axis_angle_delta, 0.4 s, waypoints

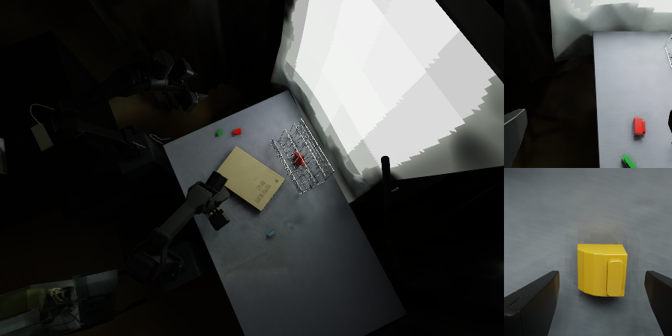R 211 -110 34, 1 -1 -100, 21 -98 1, 53. L 352 249 280, 76 0 -64, -1 -100 0, 86. Camera 293 -323 1193, 11 24 -96, 91 -42 -1

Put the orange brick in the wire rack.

right position: 0.0 0.0 -1.7; rotation: -0.85 0.41 -0.32 0.1; gripper: 5.3
left position: 0.0 0.0 0.0; rotation: 0.19 -0.86 0.47 0.1
